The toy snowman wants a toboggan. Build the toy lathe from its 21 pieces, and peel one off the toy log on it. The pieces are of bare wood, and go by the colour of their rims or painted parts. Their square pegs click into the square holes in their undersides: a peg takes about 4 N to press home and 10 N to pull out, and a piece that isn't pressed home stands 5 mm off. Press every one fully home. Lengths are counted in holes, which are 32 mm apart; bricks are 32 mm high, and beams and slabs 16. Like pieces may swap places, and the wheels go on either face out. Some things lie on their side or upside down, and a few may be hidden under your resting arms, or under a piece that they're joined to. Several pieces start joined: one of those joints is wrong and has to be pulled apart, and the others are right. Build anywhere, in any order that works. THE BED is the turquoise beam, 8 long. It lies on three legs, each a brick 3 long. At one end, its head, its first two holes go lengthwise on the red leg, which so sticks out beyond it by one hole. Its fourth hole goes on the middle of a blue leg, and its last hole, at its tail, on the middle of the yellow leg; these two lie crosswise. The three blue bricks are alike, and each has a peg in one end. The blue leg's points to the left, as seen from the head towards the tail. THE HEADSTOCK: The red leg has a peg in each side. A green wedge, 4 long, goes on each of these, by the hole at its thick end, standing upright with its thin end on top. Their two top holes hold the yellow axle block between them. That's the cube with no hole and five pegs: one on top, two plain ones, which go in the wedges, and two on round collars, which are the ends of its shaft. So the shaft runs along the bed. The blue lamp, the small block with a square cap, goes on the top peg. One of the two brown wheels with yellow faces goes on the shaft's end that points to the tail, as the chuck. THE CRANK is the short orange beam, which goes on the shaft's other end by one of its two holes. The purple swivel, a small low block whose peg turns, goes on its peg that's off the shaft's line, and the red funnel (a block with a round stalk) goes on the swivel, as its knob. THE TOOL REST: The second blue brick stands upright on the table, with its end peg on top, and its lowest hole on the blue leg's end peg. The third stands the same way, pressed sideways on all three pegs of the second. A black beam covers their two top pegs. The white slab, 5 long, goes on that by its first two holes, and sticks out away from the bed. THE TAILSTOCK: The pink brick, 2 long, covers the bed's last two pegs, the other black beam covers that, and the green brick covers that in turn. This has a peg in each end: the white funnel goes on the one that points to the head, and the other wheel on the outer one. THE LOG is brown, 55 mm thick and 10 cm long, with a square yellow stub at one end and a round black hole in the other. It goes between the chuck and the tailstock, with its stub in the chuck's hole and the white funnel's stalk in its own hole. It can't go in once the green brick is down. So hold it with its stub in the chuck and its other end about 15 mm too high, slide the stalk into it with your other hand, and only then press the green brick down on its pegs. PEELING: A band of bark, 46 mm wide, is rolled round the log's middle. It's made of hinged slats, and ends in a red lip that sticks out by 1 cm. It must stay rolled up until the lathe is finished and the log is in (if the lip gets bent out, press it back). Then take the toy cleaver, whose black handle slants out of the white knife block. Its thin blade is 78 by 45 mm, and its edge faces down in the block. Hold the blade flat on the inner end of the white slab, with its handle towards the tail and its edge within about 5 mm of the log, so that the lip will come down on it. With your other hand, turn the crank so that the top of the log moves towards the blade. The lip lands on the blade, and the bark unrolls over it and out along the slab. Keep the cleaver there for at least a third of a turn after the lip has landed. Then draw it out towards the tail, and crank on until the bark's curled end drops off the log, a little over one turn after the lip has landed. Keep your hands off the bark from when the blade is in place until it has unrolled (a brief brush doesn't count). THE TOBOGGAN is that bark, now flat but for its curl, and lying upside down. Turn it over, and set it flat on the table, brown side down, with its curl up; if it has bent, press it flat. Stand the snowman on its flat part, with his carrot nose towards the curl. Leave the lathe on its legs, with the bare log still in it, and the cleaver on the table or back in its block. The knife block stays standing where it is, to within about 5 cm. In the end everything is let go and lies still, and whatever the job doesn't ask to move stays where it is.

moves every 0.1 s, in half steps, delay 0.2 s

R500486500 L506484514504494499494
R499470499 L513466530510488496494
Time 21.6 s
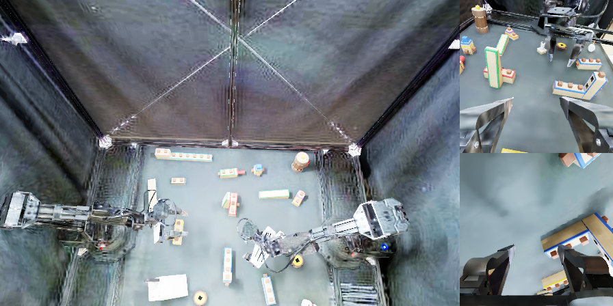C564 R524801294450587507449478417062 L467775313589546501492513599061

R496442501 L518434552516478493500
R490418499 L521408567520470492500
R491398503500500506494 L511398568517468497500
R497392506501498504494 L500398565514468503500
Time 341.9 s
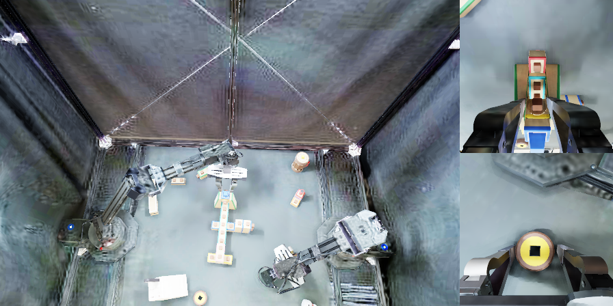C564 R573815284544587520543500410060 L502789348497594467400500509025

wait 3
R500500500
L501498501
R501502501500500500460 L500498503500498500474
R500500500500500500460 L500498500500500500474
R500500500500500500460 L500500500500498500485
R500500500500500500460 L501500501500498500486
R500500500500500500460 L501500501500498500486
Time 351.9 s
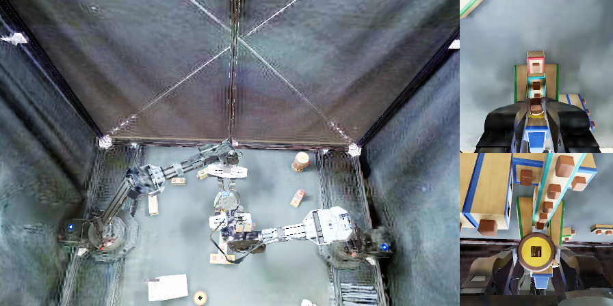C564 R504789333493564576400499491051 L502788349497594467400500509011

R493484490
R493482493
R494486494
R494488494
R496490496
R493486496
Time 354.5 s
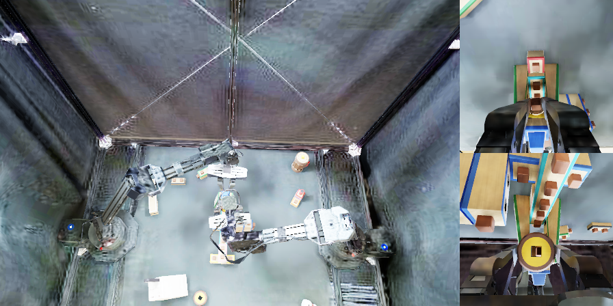C564 R503788333491564576401498490051 L502788349497594467400500509011

R506492520
R506492523
R507492527501506501490
R510492533500508503490
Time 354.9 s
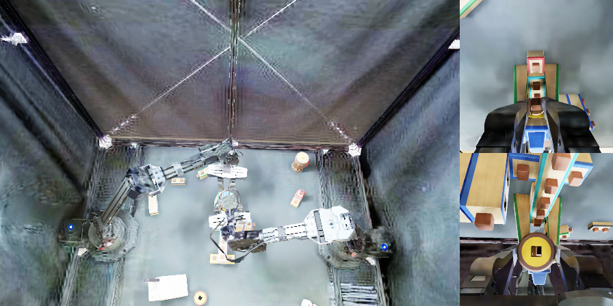C564 R503787334491564576401498490051 L502788349497594467400500509011

R510492533500508500490
R500500500500500500490
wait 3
R499500507 L503500494
R497502514503502500490 L504502490499500499490
R494502517 L504502484497502500490
R491502523504502501490 L504502479
R491504528 L506504475497504500490
R491506531506504500490 L507504470494504500490
R491512528 L509502469494506500490
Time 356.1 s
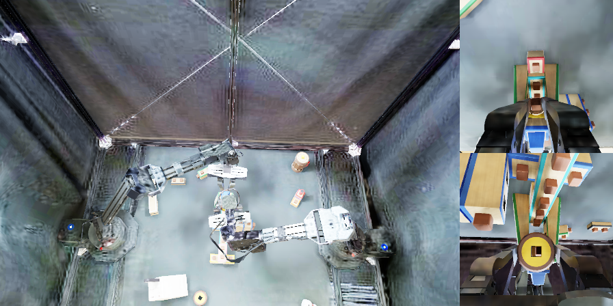C564 R503788334490564577401498489051 L502788349497594467400500509011

R494514528500506500490 L506504469496506501490
R496518521 L507504470496506501490
R496524518494504500490 L507504470496504501490
R497524520500510500490 L509504472
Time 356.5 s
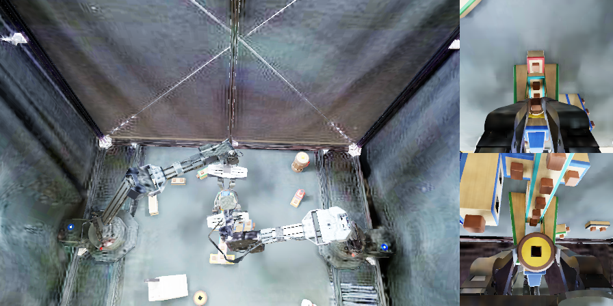C564 R501788334490562578401498489051 L502788349497594466400500509011

R498524521504514499490 L509504469496506499490
R498522521509516497490 L510504470496504499490
R498522521511516497490 L507504470497504500490
R498522524513518499490 L507504470
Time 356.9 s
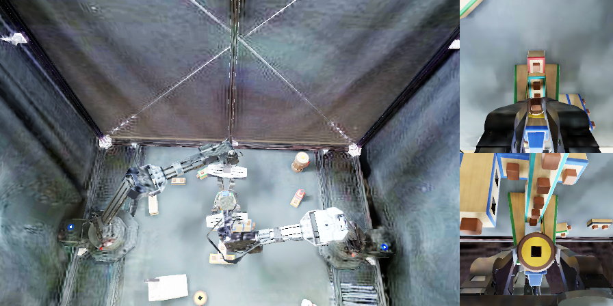C564 R501788335493561579400497493051 L502788349497594466400500509011

R498524521511518497490 L509504469496504499490
R498524521511518497490 L509504469496506499490
R498522521511518497490 L507504470496506501490
R501518521507512499490 L507504470496504501490
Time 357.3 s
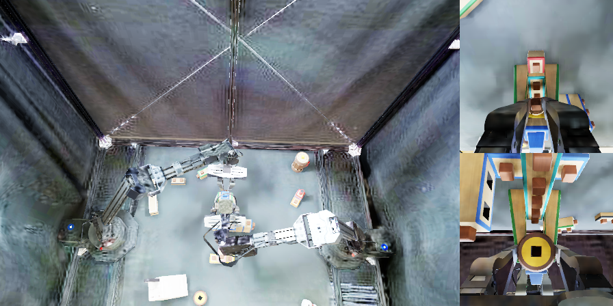C564 R501788335499555584400498500051 L502788349497594467400500509011

R504512524504508499490 L509504472497504500490
R506512523 L510504470496506499490
R507508524501506499490 L510504470497506500490
R510502527504506499490 L507504470496504501490
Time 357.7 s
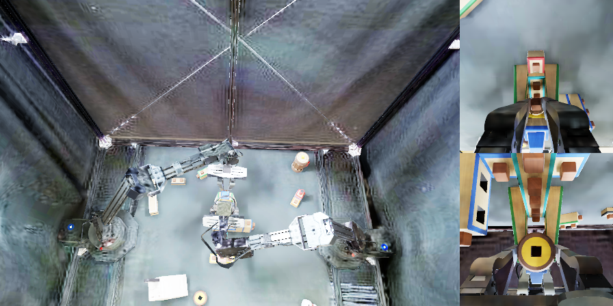C564 R501788336505549587400499506051 L502788349497594467400500509011

R511500528504506499490 L507504470496504501490
R511500528504506499490 L507504470496506501490
R510500527501506499490 L507504470496506501490
R510502527 L507504470496506501490
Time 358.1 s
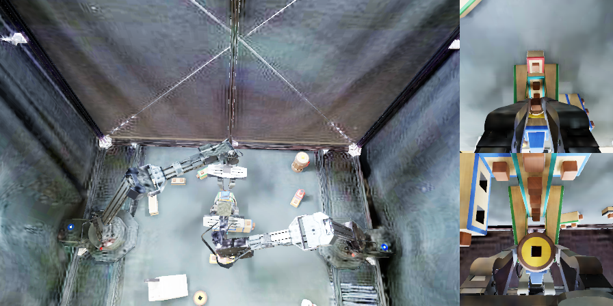C564 R501788336505549587400499506051 L502788349497594466400500509011

R510500527 L507506470496506501490
R510502527 L507504473496504501490
R510500527 L507504473496504501490
R510502527 L506504472496504501490
R510502527 L509504472497506500490
R510500527 L507504470496506501490
R508502523 L507504473496504501490
R508500523 L506504472496504501490
R511494537503506500490 L512502460494506500490
R512490550503506500490 L513500451492508500490
R512488552503506500490 L513500448490508499490
R514484559504506499490 L516498442490510499490
R515482567506508500490 L516498436487510499490
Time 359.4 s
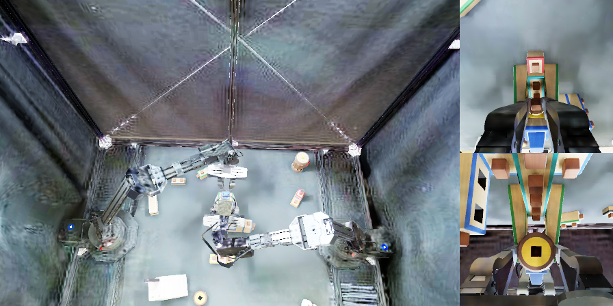C564 R502788336504548587400499506051 L502788348497594466400500509011

R515480569506510500490 L516496434487510499490
R515480575506510500490 L517496429487512499490
R516478579504512501490 L519496425487512499490
R516478579504512501490 L520496424487512499490
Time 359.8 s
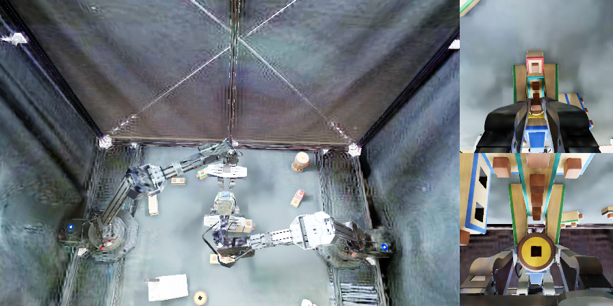C564 R502788337503548588400499504051 L502788349498594465400501508011

R516480579507514501490 L519498422487514499490
R518480578510516501490 L520496421487514499490
R516482576511518503490 L520496421487514499490
R518484578513520501490 L520496421487514499490
R516486579514522500490 L520498421487514499490
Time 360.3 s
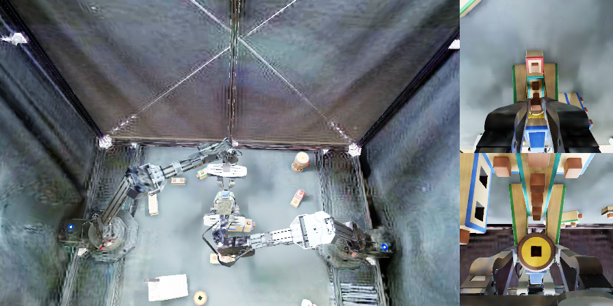C564 R502788337503548588400499504051 L502788349498594465400501507011

R518484578514522500490 L520498418489514500490
R516484576510516501490 L520498418489514500490
R518484575504510501490 L520496418489514497490
R516482576503512503490 L520498418489516500490
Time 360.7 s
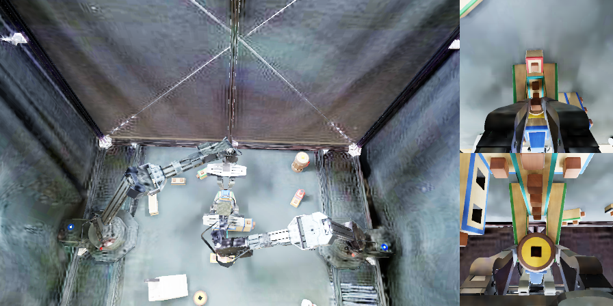C564 R502788337506546589400500507051 L502788349499594465400501507011

R518482575506512503490 L520498418489516500490
R518480578506514503490 L520498418489514500490
R519482576506514503490 L520498418489514500490
R519482576506514503490 L520498418489514500490
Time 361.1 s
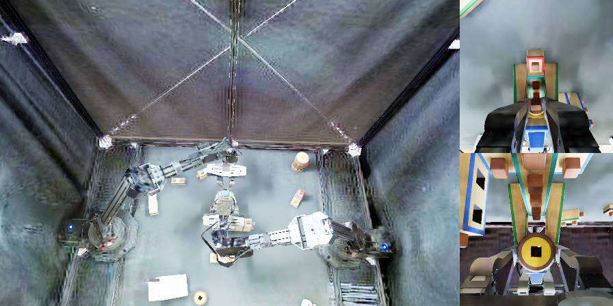C564 R501788337505546589400500506051 L502788349498594465400501507011

R519482576506514503490 L520498418489514500490
R519482576506514503490 L523498418490514499490
R519482576506514503490 L522498417489514500490
R515486558504512501490 L516498439493510499490
R511490540501508501490 L510502459497508500490
R508494528501506501490 L506504475499506501490
R506494517499504501490 L501502487501502501490
R504496510 L500504497
R504496510 L499504496
R503498503499502501490 L497504503503500503490
R500498497 L496504510
R500500492499500501490 L493504516504498501490
R500502489 L493504521506498503490
R499502484497498500490 L491506525506496503490
R497502480 L490504530506496503490
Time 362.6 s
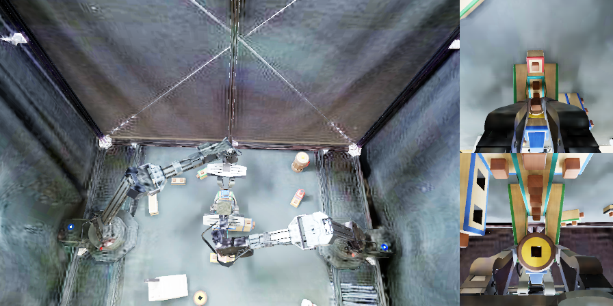C564 R501788338505547588400499506051 L502788350498594466400501508011

R497502477 L490504532506494503490
R497504477 L490504532506494503490
R496502479 L490506530506496503490
R497502480 L488504531504496501490
R497502480 L488504531504494501490
R497502480 L490504532504494501490
R497502480 L488504531504494501490
R497502480 L490502530504496501490
R497504477 L488504531504494501490
R497502480 L488504531506494503490
R497500480 L488504531506494503490
R494502480 L488506531506494503490
R497502480 L488504531504496501490
R494502480 L488504531504494501490
R494502480 L487504530504494501490
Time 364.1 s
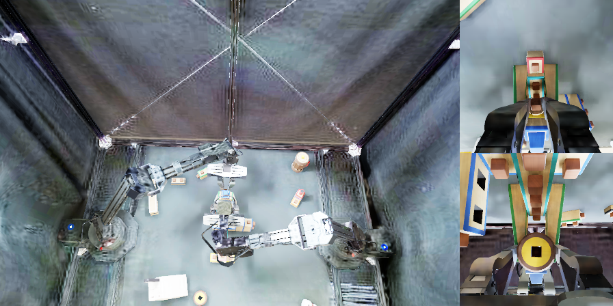C564 R502788338505547588400499506051 L502788350498594467400501508011

R494502480 L487504530504494501490
R494500480 L487504530503496503490
R494500480 L486504531503494503490
R496502482 L487504532504494501490
R496502482 L487504532504494501490
R494500480 L487504532503494503490
R496502482 L486504531504494504490
R494502483 L487504532506494503490
R494500480 L487504532504496501490
R496502482 L487504532503494503490
R496502482 L487504532503494503490
R496502482 L487504532506494503490
R496502482 L487504532503494503490
R496500487 L490502524
R499500493 L494502517501496501490
R499500496500498500490 L497500508500498500490
R500498500500500500490 L500498503
R501498501500500500514
R500498500500500500511 L499500504
R501500501500500500509 L499498507
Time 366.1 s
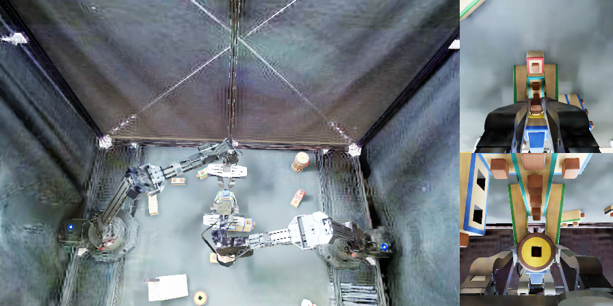C564 R502788337506547588400499507051 L502788350498594467400501508011

L499498504
L499498507
L499498507
L499500507
R500494489 L499498507
R500486477 L499500504
R497472458 L497500506
R492458441 L499498507
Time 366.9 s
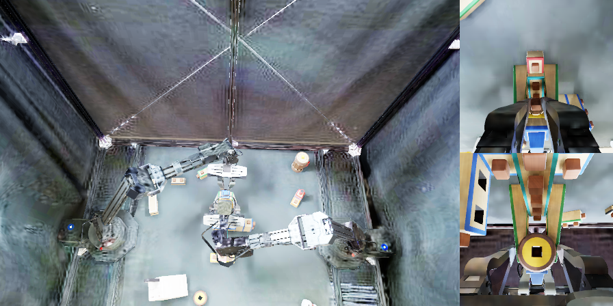C564 R502788337506547588400500507060 L502788350498594467400501508011

R503420449500500503500 L499498504
R517390466497504503500 L499496504
R561406491494514506500 L499498507
R599444503493524507500 L497500506
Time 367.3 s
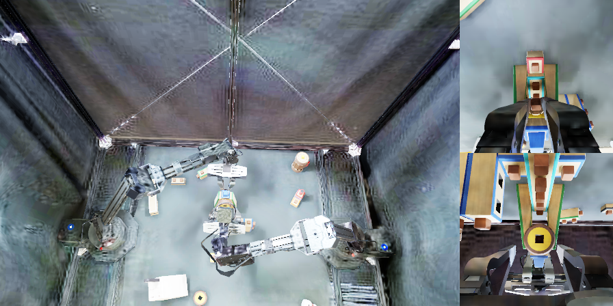C564 R503781329507547588400501507060 L502788350498594467400501508011

R626482508493528504500 L497500506
R634500511494530500500 L499498507
R640508511496530499500 L499498507
R643512511497530497500 L499498507
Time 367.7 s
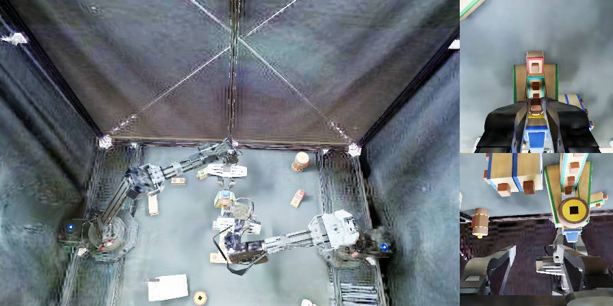C564 R519772328517551585402498520060 L502788350498594467400501508011

R646514511499530499491 L497500506
R646514508500530497492 L497500506
R643532508501530496495 L499498507
R637550505503528494500 L499498507
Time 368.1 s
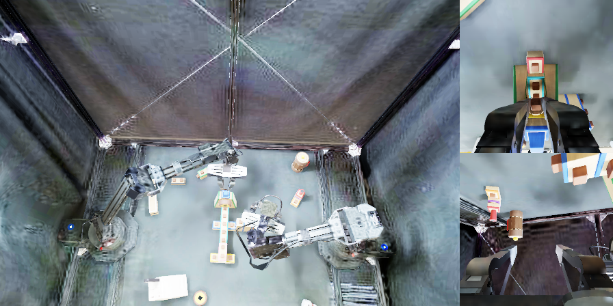C564 R544773330531552579407498538055 L502788350498594467400501508011

R599590503503520494500 L497500506
R564618502501514496500 L499500504
R540634503500508494500 L499498507
R532634507499504493500 L499498507
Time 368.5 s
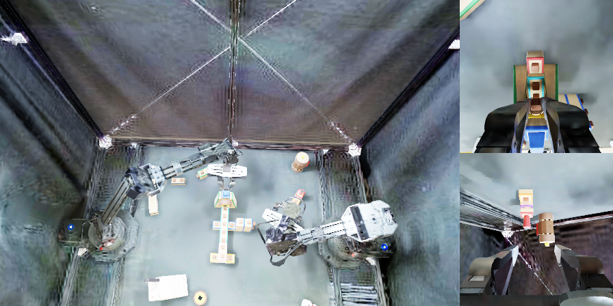C564 R564784330543551575414496551053 L502788350498594467400501508011

R528596514497502491500 L499500504
R528560520499502493500 L499498507
R525534523501502493500 L499500504
R522524520501502493500 L499498504
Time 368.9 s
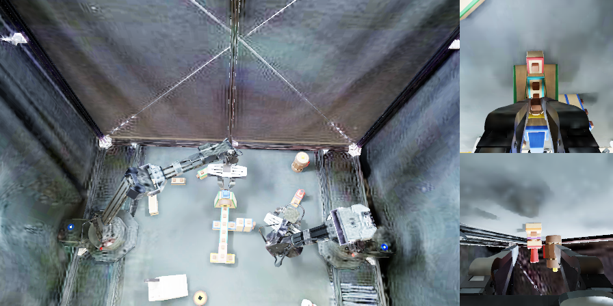C564 R568802331544552573415497553053 L502788350498594467400501508011

R518514513501500493500 L499498507
R514508506 L499498507
R513508504 L497500506
R511506503 L497500506
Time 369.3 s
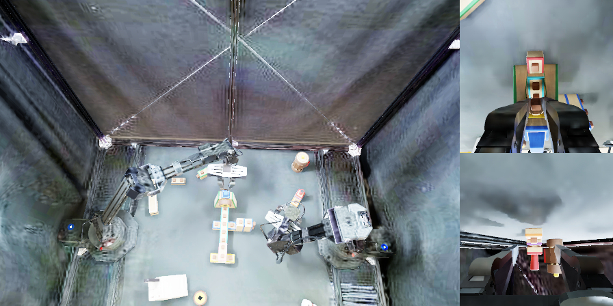C564 R570805334545551573415497553053 L502788350498594467400501508011

R511506503 L499498507
R513506501500502494500 L499498504
R513506501500502494500 L499498507
R513506501500502494500 L499498507
R513506501 L497500506
R513506501500502494500 L497500506
R510506501 L499498507
R506504500 L499498507
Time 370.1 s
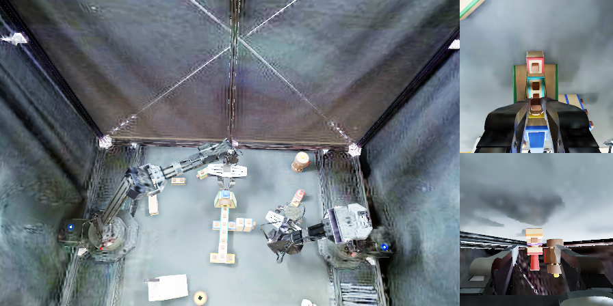C564 R570806334545551573415498553053 L502788350498594467400501508011

R504502501 L499498507
L497500506
L499500504
L499498507
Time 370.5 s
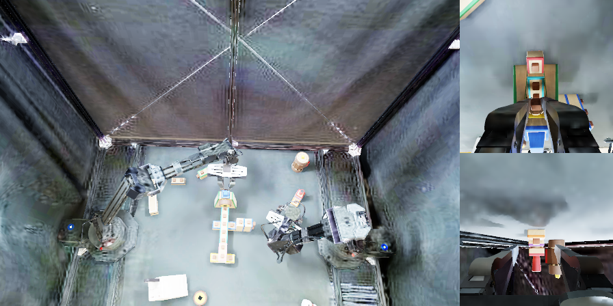C564 R571806334546550573416499554053 L502788350498594467400501508011

L497500506
L499500504
L499498504
L497500506
L497500506
L499498504
L499500504
L499498507
L499498507
R503504506 L497500506
R507508510 L497500506
R510514518 L499498507
R514518526 L499498504
R518520530 L497500506
R517520528 L499498504
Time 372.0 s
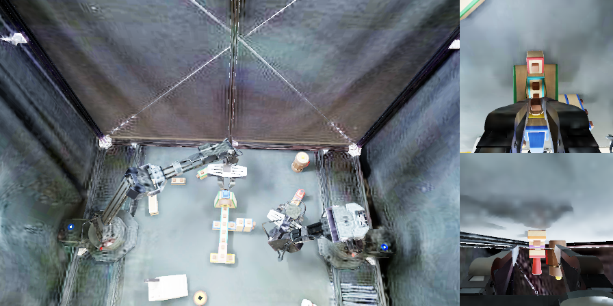C564 R573808336547550573416500554053 L502788350498594467400501508011

R513516521 L497500506
R510514518 L499500504
R507514516 L499498507
R507512513 L499498504
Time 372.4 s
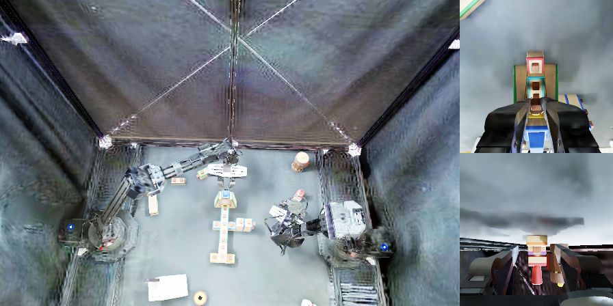C564 R576810341547550573416500554053 L502788350498594467400501508011

R508510511 L499498507
R508510511 L499498507
R506508509 L497500506
R506508509 L497500506
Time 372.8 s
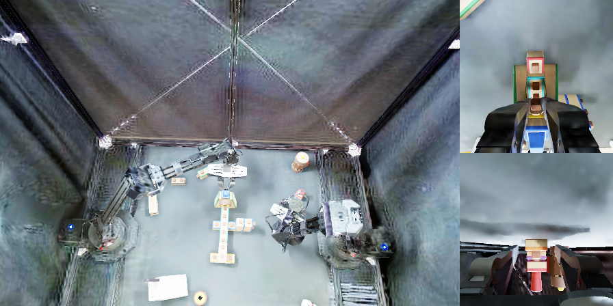C564 R577812344546550573416499554053 L502788350498594467400501508011

R504508507 L499498507
R503506506 L499498507
R501504501 L499498507
L497500506
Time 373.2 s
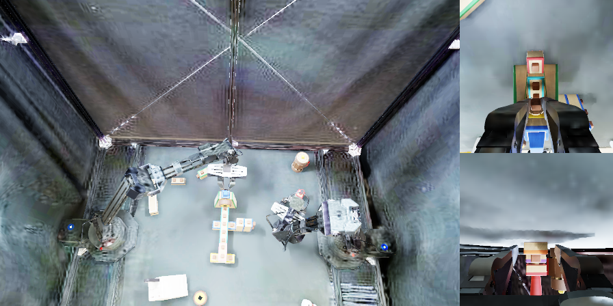C564 R578813345546550573416499554053 L502788350498594467400501508011

L499498507
L499500507
L497500506
L497500506
L499498507
L499498504
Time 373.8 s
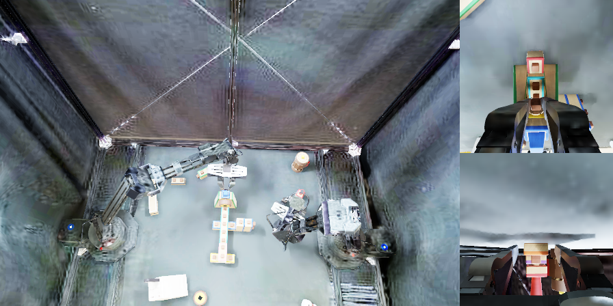C564 R578814345546550573416499554053 L502788350498594467400501508011

L499500504
L499500504
L497500506
L497500506
L499498507
L499500504
L499500504
L499498504
L497500506
L499498507
L499500504
L499500504
L499500504
L499498507
L497500506
L499500504
R501500501 L499498504
R503498503 L497500506
R500498503500500500460 L499498504
R499498501501500501460 L499498504
R500498503500500500461 L499498504
R500498503500500500470 L499498504
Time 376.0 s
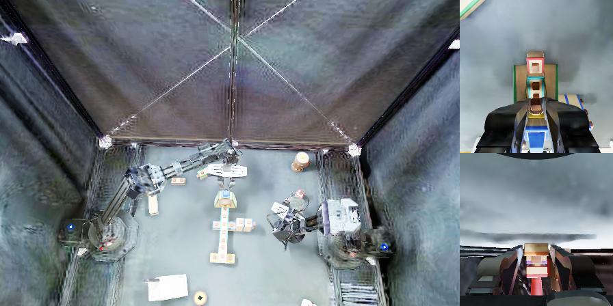C564 R578814345546550573416499554035 L502788350498594467400501507011

R501498501500500500470 L497500506
R501498501500500500470
R501498501
R499498501
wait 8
L500500503500500500519
L501498501500500500519
L500500500500500500514
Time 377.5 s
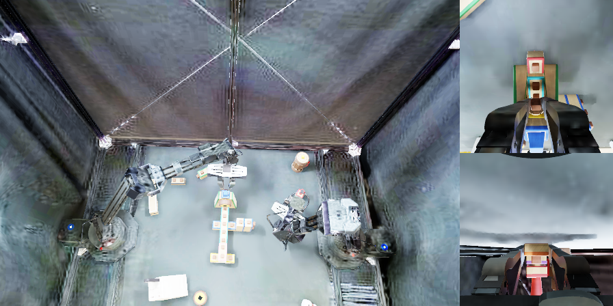C564 R579814345546550573416499554031 L502788350498594467400501507012

hold
hold
hold
hold
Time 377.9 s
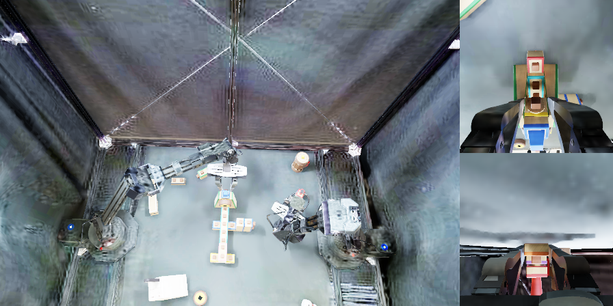C564 R578813345546550573416499554031 L502788350499594467400501507028

R500486500 L500490506
R500472500 L500478508
R497442500 L501456518
R496420501 L504442524
R491392503503500503490 L503432520
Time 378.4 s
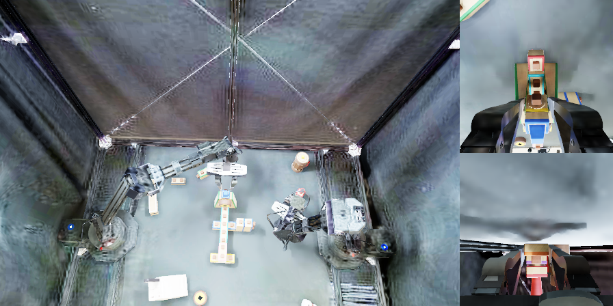C564 R578810346546550573415500553031 L502784350499594467400501507028

R489372503 L503434511
R453396518494492520490 L500434492504498507500
R422428532486482534490 L499438476511498511500
R392480545483474542490 L502470456525494517500
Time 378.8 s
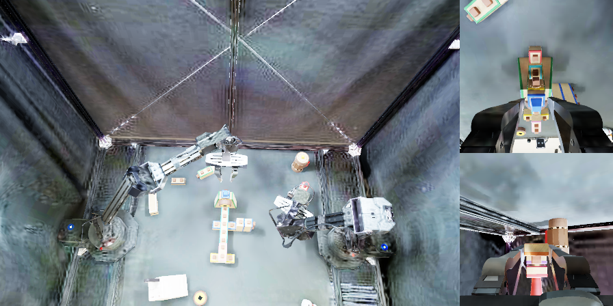C564 R577791346545550574415500552030 L502769353500595469400502506028

R374516551483470548490 L507502439538492521500
R362534551483466548490 L509516435547494519500
R362536549483464545490 L503516438551496514500
R360528543484462544490 L498512449554498509532
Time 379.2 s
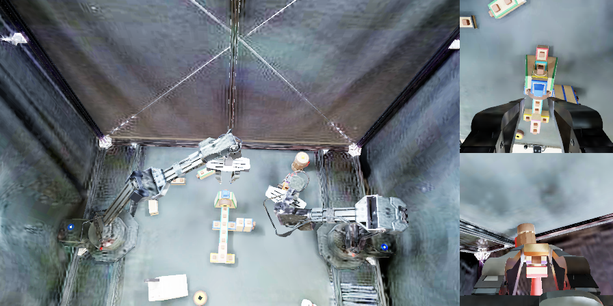C564 R561789353520566572410483540031 L502764347492598484400491499028

R361520539486462545490 L493510456557500506532
R367512536487462544490 L492500463558504502519
R370504533487460544490 L492496463558510499500
R375494530490460544490 L495492463558514493500
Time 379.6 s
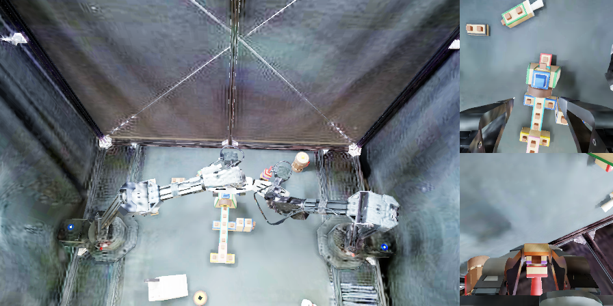C564 R540795361487574566410463524031 L502765338487598516401488493058

R382488526490460544490 L496490465558516490500
R390480522490460544490 L502502465554520486500
R397472518490458544490 L504518468551522486500
R407464514491458542490 L504564482534518492500
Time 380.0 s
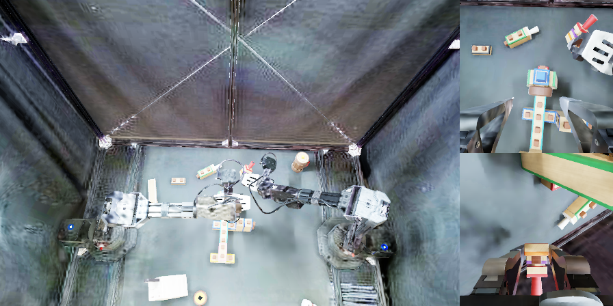C564 R521795366455571554418443508031 L501763332494587549400495497060

R415460511491458542490 L503602494518512496500
R426452508491458542490 L500592514508504500500
R438450505491456542490 L498566521506502503500
R452446503493456544490 L500546523506502506500
